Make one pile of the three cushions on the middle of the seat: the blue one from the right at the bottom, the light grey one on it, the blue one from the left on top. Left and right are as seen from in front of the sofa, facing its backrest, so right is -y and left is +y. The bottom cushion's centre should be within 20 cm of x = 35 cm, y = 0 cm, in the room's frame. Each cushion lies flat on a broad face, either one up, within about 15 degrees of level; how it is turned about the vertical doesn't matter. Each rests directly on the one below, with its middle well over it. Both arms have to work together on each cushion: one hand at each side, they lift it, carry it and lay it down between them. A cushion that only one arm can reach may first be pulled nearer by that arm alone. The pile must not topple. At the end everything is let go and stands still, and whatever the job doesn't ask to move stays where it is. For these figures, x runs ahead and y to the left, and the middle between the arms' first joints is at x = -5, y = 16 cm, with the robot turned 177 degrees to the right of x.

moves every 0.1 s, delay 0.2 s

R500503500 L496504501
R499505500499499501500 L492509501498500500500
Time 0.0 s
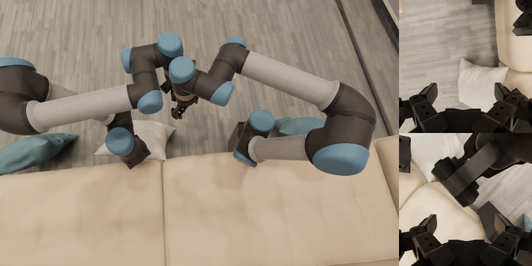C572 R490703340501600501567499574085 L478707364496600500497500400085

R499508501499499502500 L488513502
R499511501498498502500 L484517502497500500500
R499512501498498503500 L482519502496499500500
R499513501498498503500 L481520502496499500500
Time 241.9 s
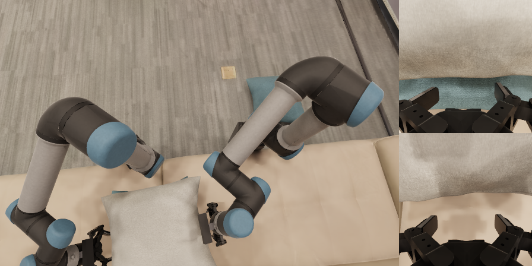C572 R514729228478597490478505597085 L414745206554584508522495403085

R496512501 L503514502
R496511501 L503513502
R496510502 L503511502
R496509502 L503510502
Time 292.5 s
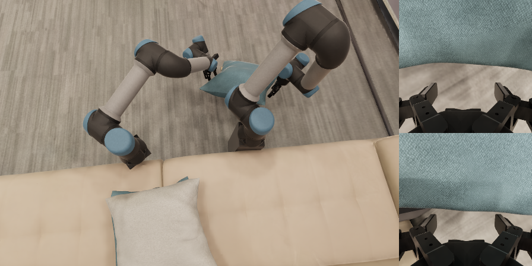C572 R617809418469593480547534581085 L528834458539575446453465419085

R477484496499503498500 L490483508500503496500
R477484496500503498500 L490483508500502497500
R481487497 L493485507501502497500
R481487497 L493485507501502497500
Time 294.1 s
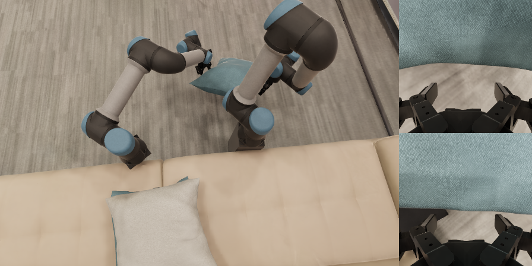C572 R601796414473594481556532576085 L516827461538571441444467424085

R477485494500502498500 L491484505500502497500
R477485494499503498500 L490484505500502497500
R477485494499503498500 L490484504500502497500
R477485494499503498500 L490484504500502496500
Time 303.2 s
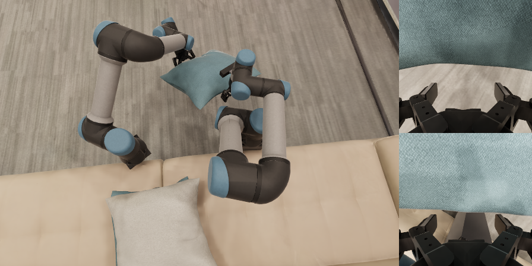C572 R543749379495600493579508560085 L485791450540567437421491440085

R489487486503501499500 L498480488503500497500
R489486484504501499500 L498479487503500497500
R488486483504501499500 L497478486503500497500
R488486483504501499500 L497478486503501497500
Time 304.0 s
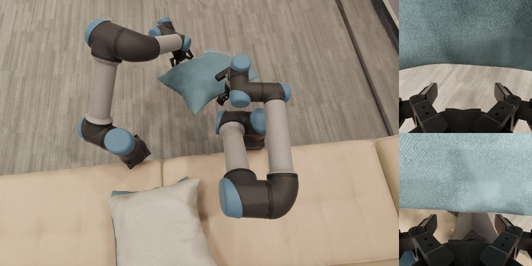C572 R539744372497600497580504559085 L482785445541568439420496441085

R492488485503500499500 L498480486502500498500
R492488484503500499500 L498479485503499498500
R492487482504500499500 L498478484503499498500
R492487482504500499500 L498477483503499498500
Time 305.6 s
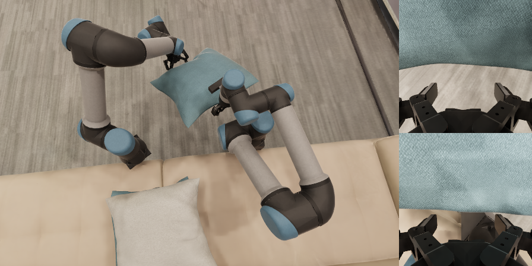C572 R532733354501600506580496560085 L477768431544572446420504440085

R497491486503500500500 L500482484502500499500
R498491486503500501500 L500482483502499499500
R498491485504499501500 L499481482503499499500
R498490484504499501500 L499480481503499499500
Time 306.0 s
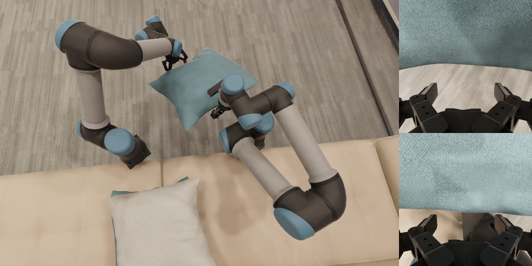C572 R531731351501600508580494560085 L476765427545573448420506440085

R498490483504499501500 L499480480503499499500
R498490483504499501500 L499479480
R498490482504499501500 L499479479503499500500
R498490482504499501500 L499479479
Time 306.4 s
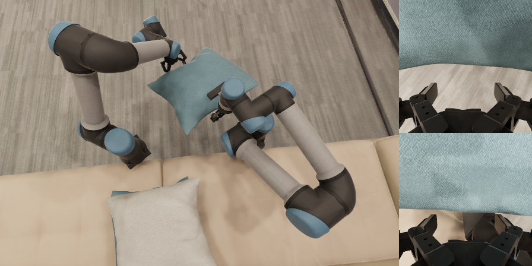C572 R531729347501599510579493561085 L475761424545574450421507439085

R499492487503499501500 L500483483
R499492487503499501500 L500484483502499500500
R500492487503499501500 L499484483
R500492486503499501500 L499483482503499500500
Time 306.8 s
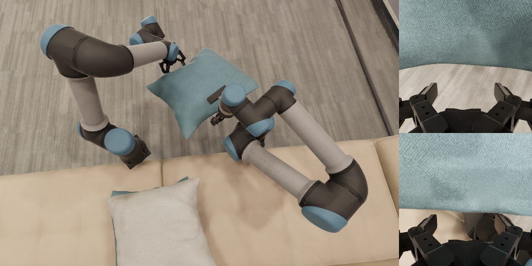C572 R531727342500599513579492561085 L474757420545575452421508439085

R500492485503499501500 L499481480503499500500
R500492484504499501500 L499481480503499500500
R500492484504499501500 L499480479503499500500
R500492484504499501500 L499480479503499500500
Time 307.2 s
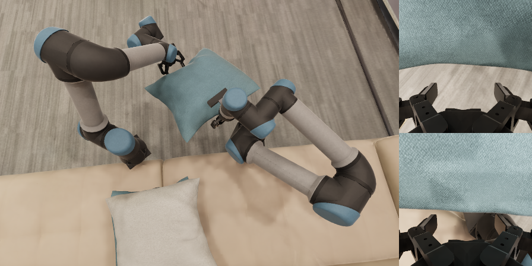C572 R531725339500599515578491562085 L473754416545576454422509438085

R500491484504499502500 L499481479503499500500
R500493488503499502500 L499484483
R500493488503499502500 L500485483502499500500
R501493488503499502500 L500485482502499501500
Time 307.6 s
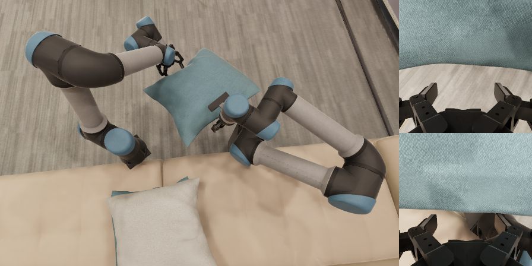C572 R531724334499598518577490563085 L472750412546578456423510437085

R501493487503499502500 L500484481
R501493486503499502500 L499483480502498501500
R502493486503499502500 L499482479502498501500
R502493485503499502500 L499482479503498501500
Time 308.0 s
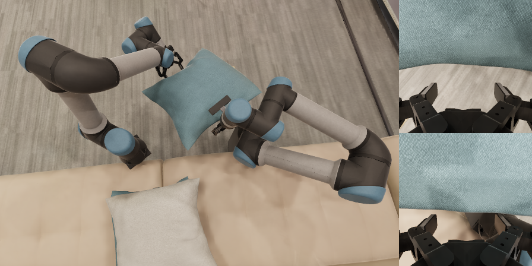C572 R531723331498598519577490563085 L471747408545579458423510437085

R502493485503498502500 L499481478503498501500
R501493485504498502500 L499481478503499501500
R501494489503499502500 L500485482
R501494489503499502500 L500485482502499500500
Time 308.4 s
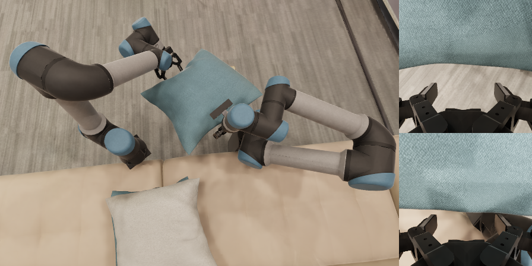C572 R532721327496598521576489564085 L470743404545580461424511436085

R501494489503499503500 L500486482501499501500
R502494488503499503500 L500485480501498501500
R502494487503499503500 L500484479502498501500
R502494486503498503500 L500483478
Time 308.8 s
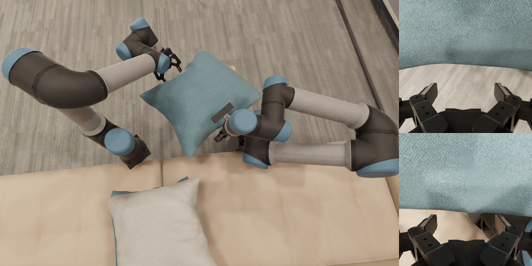C572 R532720324495597523575489565085 L470740400544582463425511435085

R502494486503498503500 L500483477502498501500
R502494486503498503500 L500483477502499502500
R502494486503498503500 L500483477502499502500
R502494489503499503500 L500486481
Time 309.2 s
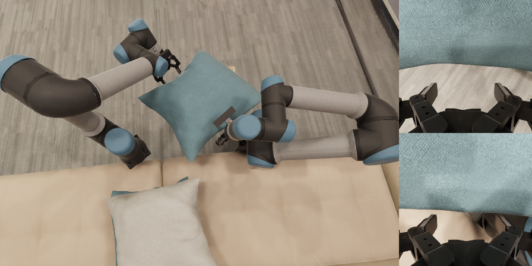C572 R533719320493597524574489566085 L469736396544583465426511434085

R502495489503499503500 L500487481501499501500
R502495489502499503500 L501487480501498501500
R503495488502499504500 L501486479
R503495487502499504500 L500486478501498502500
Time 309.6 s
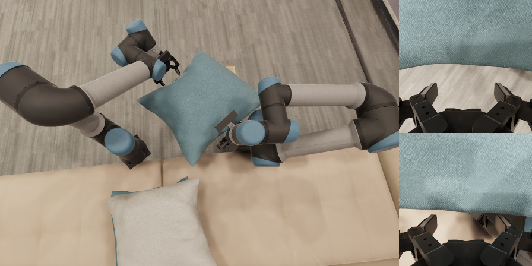C572 R534719317491596526574489567085 L469733392542584467426511434085

R503495487503498504500 L500485477501498502500
R503495486503498504500 L500485476501498502500
R503495486503498504500 L500485476501498502500
R503495486503498504500 L500485476501498502500
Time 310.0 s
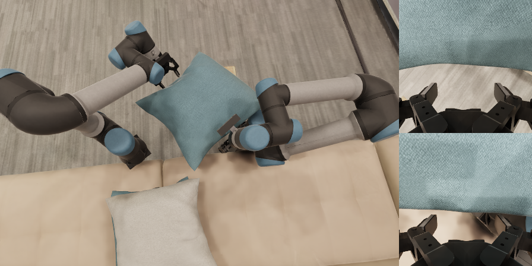C572 R535718313488596527573490568085 L468730387541586469427510432085

R502495490502499504500 L501488481
R502496490502499504500 L501488481501499502500
R502496490502499504500 L501488480501499502500
R503496489502498504500 L501487478501498502500
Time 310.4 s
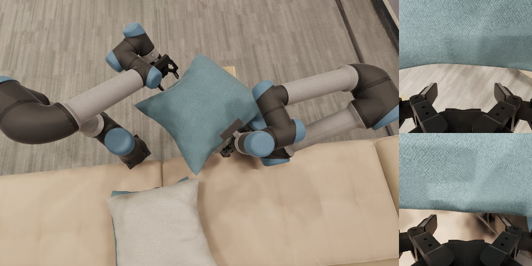C572 R536717309486595528572490569085 L468727383540587470428510431085

R503496488502498504500 L501486477501498503500
R503496487502498504500 L501486476501498503500
R503495487502498505500 L501486475500498503500
R503495487502498505500 L501486475500498502500
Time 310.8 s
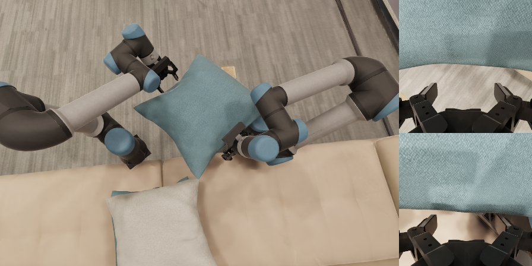C572 R537717306483594529571491570085 L468724379538588472429509430085

R503495487502498505500 L501486475500498502500
R502496490502499504500 L501489480
R502496490502499504500 L501489480500499502500
R502497490502498504500 L502489479500498502500
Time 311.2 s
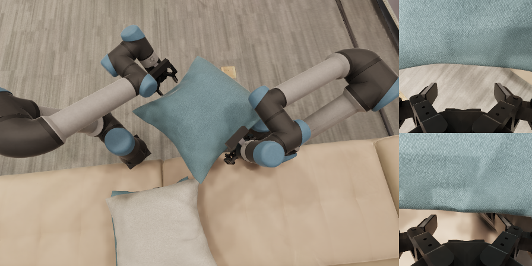C572 R539716303480594529570492571085 L467721374536589474430507429085

R503497489501498505500 L502489478500498502500
R503497488501498505500 L501488476500498503500
R503496488501498505500 L501488475500498503500
R503496487501498505500 L501487475500498503500
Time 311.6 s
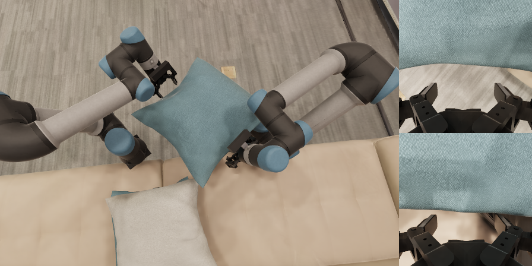C572 R540716300478593530569494572085 L467718370535590475431506428085

R503496487502498505500 L502487475501498503500
R504496487502498505500 L502487475501498503500
R502497490502498505500 L502490479
R502497491501498505500 L502490479500498502500
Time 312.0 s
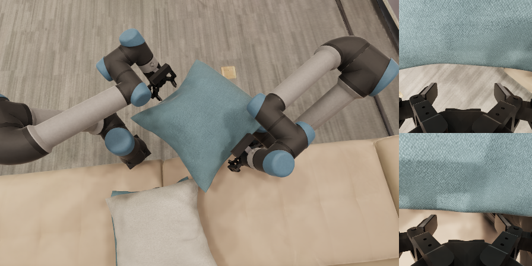C572 R541716296475592530567495574085 L467715365532592476433505426085

R502497491501498505500 L501490479
R502497490501498505500 L501490477499498502500
R502496489501498505500 L501489476500497502500
R503496488501497505500 L502489475500497503500
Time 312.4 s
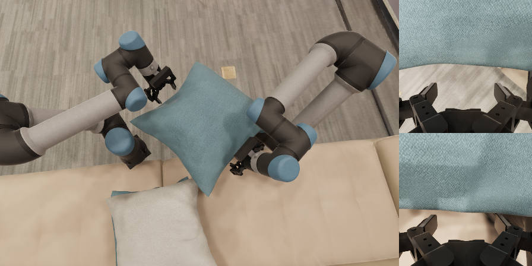C572 R542716293471591530566496575085 L467713360530593478434504425085

R503496487501497505500 L502488475500497503500
R503497487501497505500 L502488475500497503500
R503497487501497505500 L502487475500497502500
R501497491501498505500 L502489480
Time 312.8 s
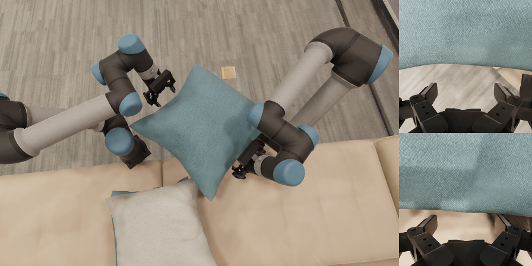C572 R544716290468590529564498577085 L467711355528594479436502423085

R501497491501498505500 L502489480500498501500
R501497491500498505500 L502489479500498501500
R501497490500498505500 L503488478500498502500
R502497489500498505500 L503487476500498502500
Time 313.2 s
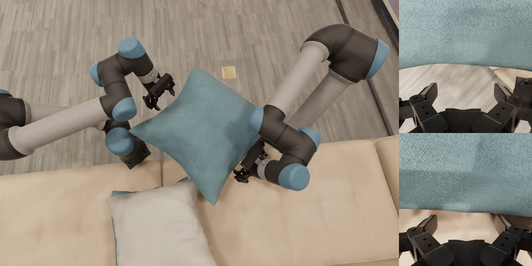C572 R545716287465589529563499578085 L466709350526594480438500422085

R502497488500497505500 L503486476499497502500
R502496488500497505500 L503486475499497502500
R502496488501497505500 L503486475499497502500
R502496488501497505500 L503486475500497502500
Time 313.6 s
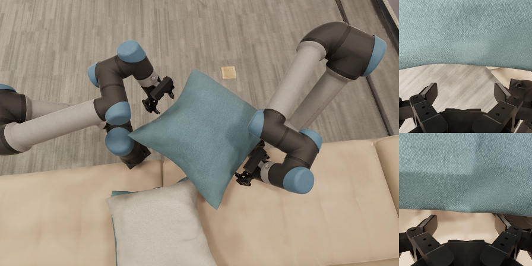C572 R546716284462588528561501579085 L466707345524595480439499420085

R502497488501497505500 L503486475500497502500
R501497488500497505500 L503486475500497502500
R501497488500497506500 L502487475500497502500
R501497488500497506500 L502487474500497502500
